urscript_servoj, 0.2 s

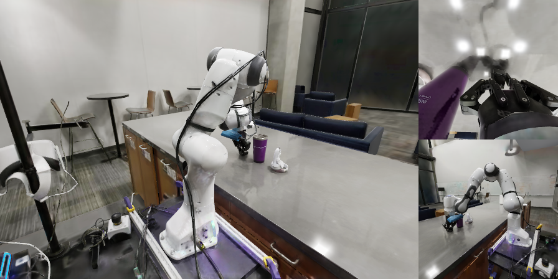R joints -5 25 35 -122 -40 150 58, 292 -531 105, -1 -20 -98, 100 0 -1, 36. Camera -525 341 618, 75 -56 -34, -60 -80 -2
servoj([-0.0897, 0.4383, 0.6055, -2.1374, -0.6921, 2.6100, 1.0202])
rq_move(151)

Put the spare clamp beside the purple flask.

servoj([-0.0791, 0.4361, 0.5998, -2.1436, -0.6927, 2.6290, 1.0280])
rq_move(254)
